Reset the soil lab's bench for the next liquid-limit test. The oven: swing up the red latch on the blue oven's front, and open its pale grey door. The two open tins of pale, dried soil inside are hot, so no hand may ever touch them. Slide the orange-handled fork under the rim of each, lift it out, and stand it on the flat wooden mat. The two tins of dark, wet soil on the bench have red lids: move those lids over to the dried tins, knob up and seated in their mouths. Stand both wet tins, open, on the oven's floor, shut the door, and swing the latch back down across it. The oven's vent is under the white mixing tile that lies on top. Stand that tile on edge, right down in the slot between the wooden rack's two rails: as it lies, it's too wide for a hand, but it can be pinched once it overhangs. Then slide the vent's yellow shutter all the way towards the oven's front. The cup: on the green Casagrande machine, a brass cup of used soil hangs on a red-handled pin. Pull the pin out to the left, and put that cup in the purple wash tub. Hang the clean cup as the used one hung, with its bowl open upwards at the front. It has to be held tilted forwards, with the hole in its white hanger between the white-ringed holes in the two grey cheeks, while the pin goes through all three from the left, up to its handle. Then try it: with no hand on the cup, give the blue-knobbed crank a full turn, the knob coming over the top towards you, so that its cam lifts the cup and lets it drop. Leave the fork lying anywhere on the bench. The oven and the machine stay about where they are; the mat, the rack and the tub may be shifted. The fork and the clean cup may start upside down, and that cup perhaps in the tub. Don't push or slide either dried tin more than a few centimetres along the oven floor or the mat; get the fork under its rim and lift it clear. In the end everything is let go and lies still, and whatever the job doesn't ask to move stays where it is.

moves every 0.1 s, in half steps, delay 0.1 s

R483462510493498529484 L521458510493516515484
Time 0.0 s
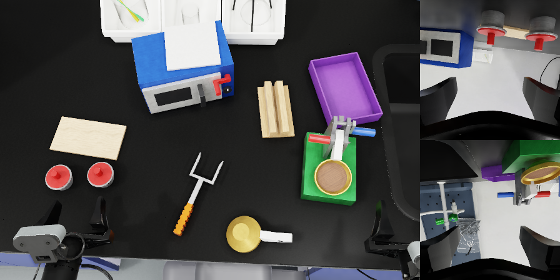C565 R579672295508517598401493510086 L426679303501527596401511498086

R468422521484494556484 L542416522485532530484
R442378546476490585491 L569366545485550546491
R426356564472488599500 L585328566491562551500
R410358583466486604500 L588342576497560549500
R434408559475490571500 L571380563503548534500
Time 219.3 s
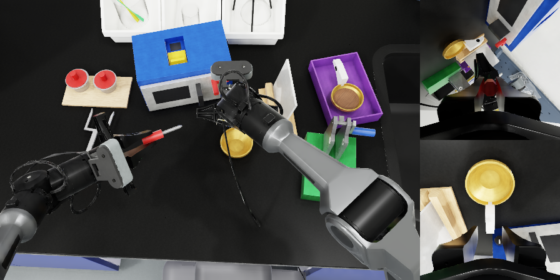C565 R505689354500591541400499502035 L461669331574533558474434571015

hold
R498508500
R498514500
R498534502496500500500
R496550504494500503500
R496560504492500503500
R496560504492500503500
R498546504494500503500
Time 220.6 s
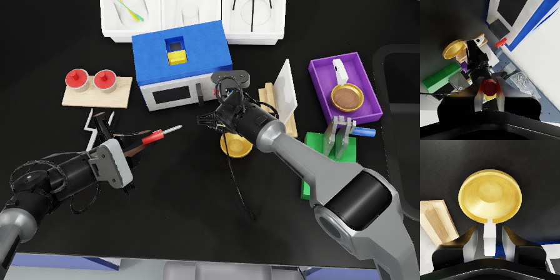C565 R505700355501593537400501502035 L461669331574533558474434571015

R498506500
R498504500
hold
hold
hold
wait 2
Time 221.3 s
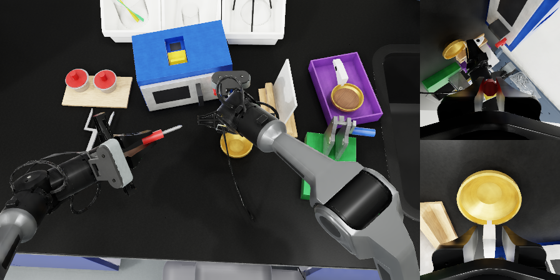C565 R505701355500593537400499502035 L461669331574533558474434571015

hold
R500500498498500500472 L502500500
R500500498498500500472
R500498500498500500484
R500498500500502500492
R501486488502500500492
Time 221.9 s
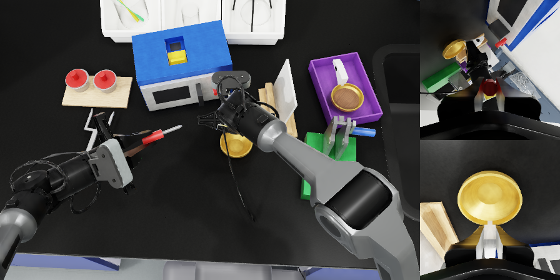C565 R505701355500593536400499501016 L461669331574533558474434571015

R500472476504500500492
R503452451508500499490
R505430435512500499490
R523428411512500499490
R539438393510498499490
R563456387508494499490
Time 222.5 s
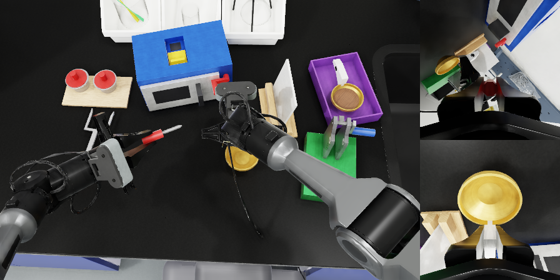C565 R509693342502592538400501501016 L461669331574533559473434571015

R577468392510488499490
R593476404516478500490
R602482413520470500490
R605488429522468502490
R609492443522468500490
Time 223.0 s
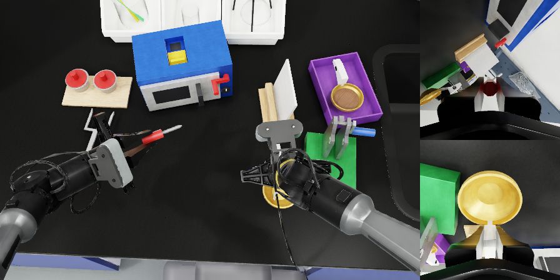C565 R528686319496589545400500491016 L461669331574533559473434571015

R609502467516476500490 L540506500502510500490
R607510487512482499490 L581514502504520500490
R593516509506490499490 L631522505508532497490
R581516522504494502490 L660524510512538497490
R551512531502496502490 L674520515516540494490
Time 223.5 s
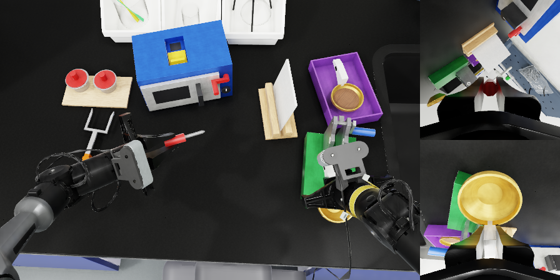C565 R552685312490585552402501480016 L475673331581532549482435573015

R528508535504496504490 L680518514518542494490
R507508529 L680514514518542494490
R498508524 L682512514519542492490
R492512521 L670506511517540492490
R492512519 L656500508517538492490
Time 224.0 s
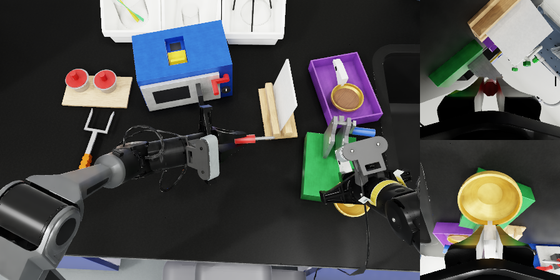C565 R558684314488584554403501478016 L511683335591530527501431572015

R492512517 L615486502515530490490
R492512517 L582478498513522493490
R493508515 L545468491511516493490
R495504511 L523458490509512493490
R499500506 L511452491509508493490
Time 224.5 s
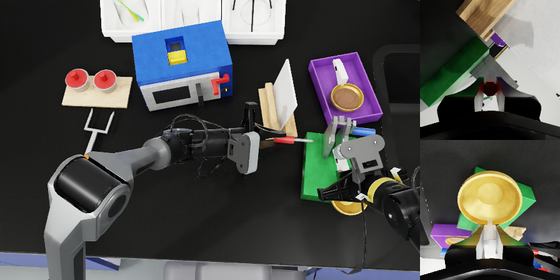C565 R558686316487584553402499478016 L529690338595528516509429570015

R498498504 L509450491511508493490
R500496502 L509450491511508493490
L509450491511508493490
L507454491509506493490
L505462491507506493490
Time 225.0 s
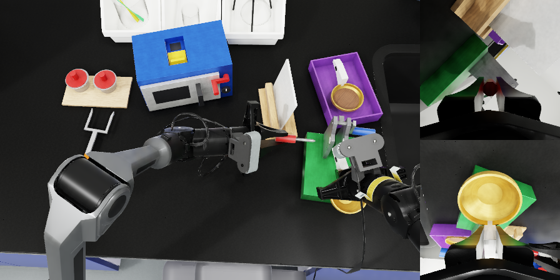C565 R557686316487584553402499478016 L530688338595527515510428569015

L505476493504504496490
L502490496
hold
hold
hold
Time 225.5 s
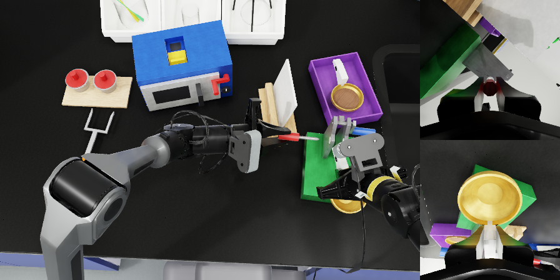C565 R557686317487584553402499478016 L530684337596525514510426566015

hold
R500500500
R502500502
R505500506
R507500507
R509502509
R511504509
R509504511 L502502500
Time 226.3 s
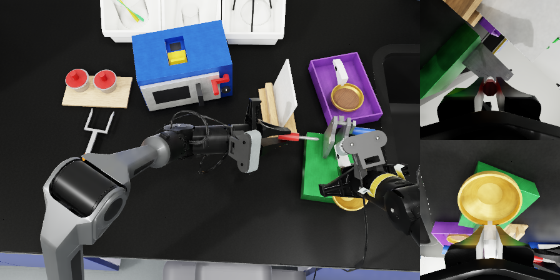C565 R559686318487583554402499478016 L530684337596525514510426566015

R509504511 L506500499
R501502512498510500490 L510500499
R495502513500520500490 L512500499
R491502511500530502490 L514500501
R491502511500534500490 L515500505
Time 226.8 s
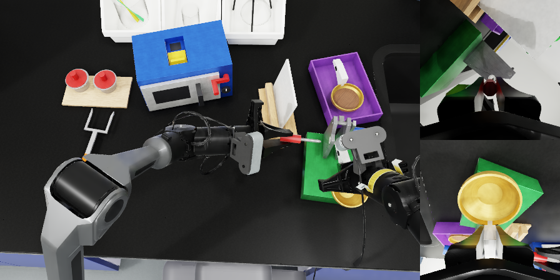C565 R559686320490584554402499483016 L531683335596525512510426566015

R491502511500536500490 L513502507
R491502511498536498490 L513504509
R493502509498534498490 L513506509
R493502507498534496490 L513508509
R501502510499524494490 L513508509
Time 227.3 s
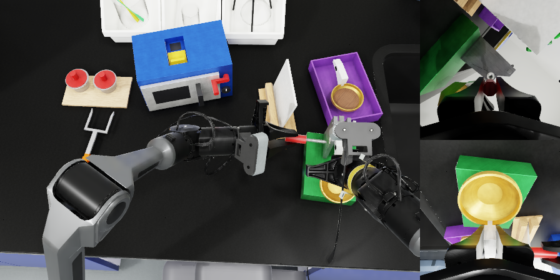C565 R556686322502584554400497508016 L534682335596524512510425566015

R508502515499516494490 L511508509
R508500517501506494490 L509508509
R510498517501500494490 L507508511
R510496515501498492490 L505508512
R509496513501498492490 L503508512
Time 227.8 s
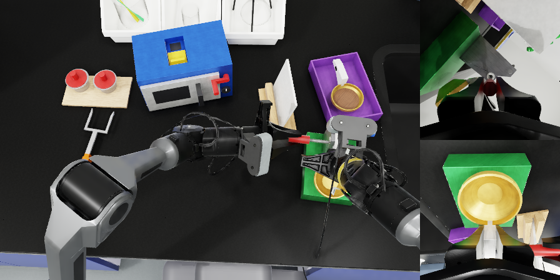C565 R555686325506584553402496518016 L535682334596524512510425566015

R509498507501498494490 L501508510
R508496503501496494490 L501508510
R506496501501496494490 L501508508
R506496501501496494490 L501504506
R506496501501498494490
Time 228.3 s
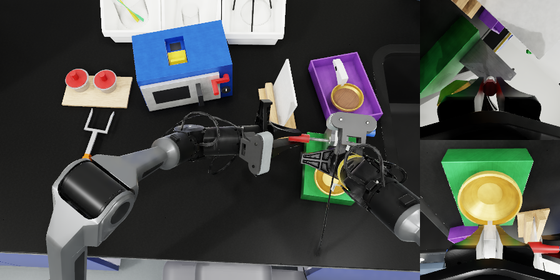C565 R556686326507584553402497517016 L536684336596525513510426566015

R506498501501498494490
R506498499
R504500498
R502500498
R502502496
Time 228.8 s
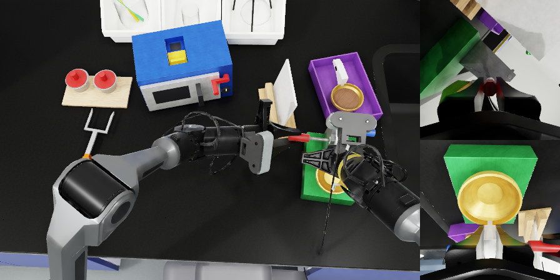C565 R556686327508583555401499516016 L536684336596525514510426567015

R502502496
R504502496
R504502498
hold
hold
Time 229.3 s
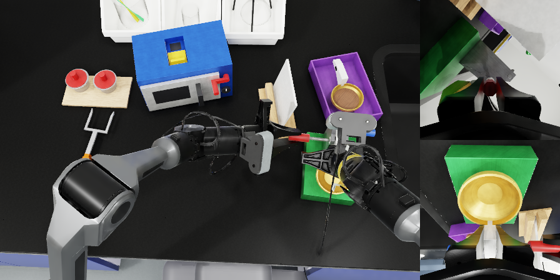C565 R556686327508584554401499516016 L536684336596525514510426567015

L502500498
L504500498
L508500497
L512498499
L516500498
L518500498
L522500496
L523498494
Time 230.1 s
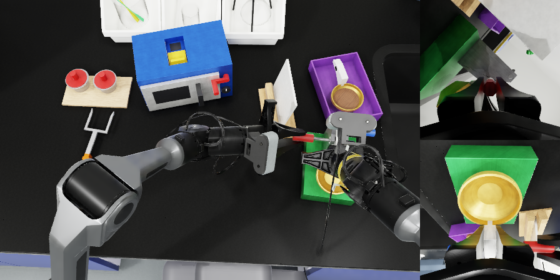C565 R556686327508584554401499516016 L538684335596525514510426566015

L524498496
L525498493
L525498493
L523500494
L516500494
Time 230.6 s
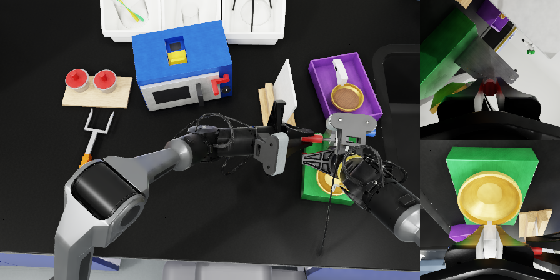C565 R556686326508584554401499516016 L543684335596525514510426566015

L512500495
L506498495
L504498498
L504498498
L504498498
L504498498
L504498498
L504498498
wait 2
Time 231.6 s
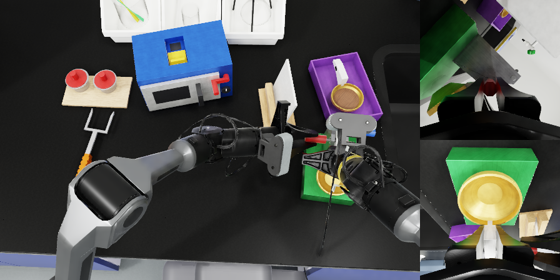C565 R556686326508584554401499516016 L544684335596525514510426566015

hold
hold
hold
R498498500500500500519 L498500498500500498516
R498498500500500500519 L498500498500500498516
R498498500500500500514 L498500498500500498512
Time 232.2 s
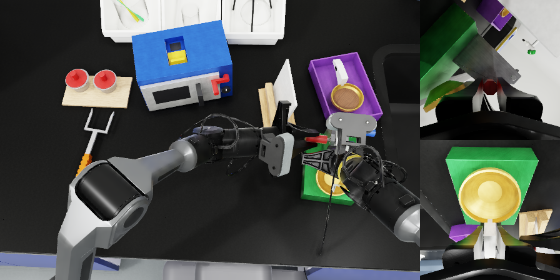C565 R556686327508584554401499516026 L545683334596525514510426567023

R500500496
R498476482 L492504503
R495448468 L488504505
R539442472 L475506509498500502500
R587450481 L465506512
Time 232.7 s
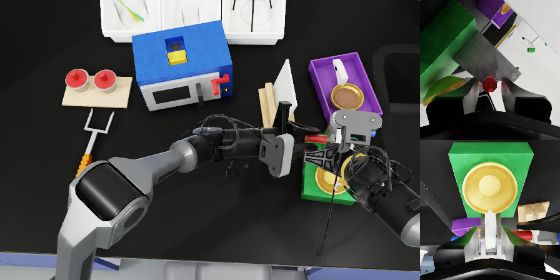C565 R557680325508583556402498517033 L545683334596524513509426566029

R610468499497510508500 L455504513496498504500
R609480509498522520500 L453500511
R562496518499548548500 L457496508
R521504526501568570500 L463498508496500502500
R493512533501584584500 L470498505
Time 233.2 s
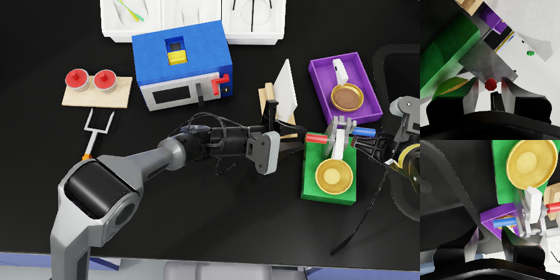C565 R576673325506584553407485535033 L538684335596526514510427568029

R486518536499592591500 L478500504
R486518536499594593500 L484500502
R486516538501594592500 L488502503
R486512538501588584500 L490502503
R488512535500582578500 L490502503
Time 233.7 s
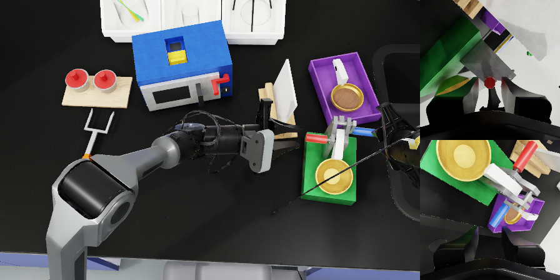C565 R575676330492584553465448578033 L536683336596526513510428568029

R489510527500562560500 L490502503
R490508521501546546500 L492502503
R489510511501526528500 L496500500
R491510507500514516500
R492510505499508510500
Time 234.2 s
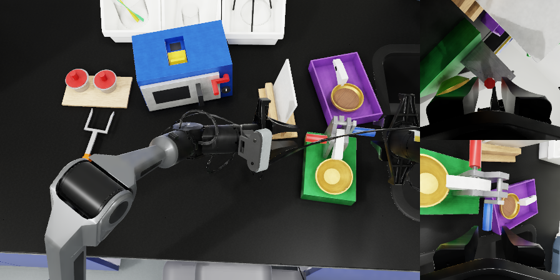C565 R575676334486581557510444582033 L535684336595527513511428569029

R492508505501506508500
R492508505501504508500
R492508505501504508500
R492508503501502506500
R494504503
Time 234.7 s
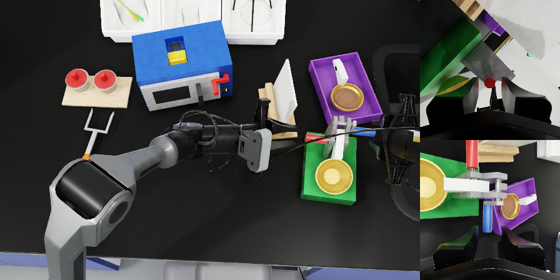C565 R574677334485580558514444582033 L535683336595527513511428569029

R496502502
hold
hold
hold
hold
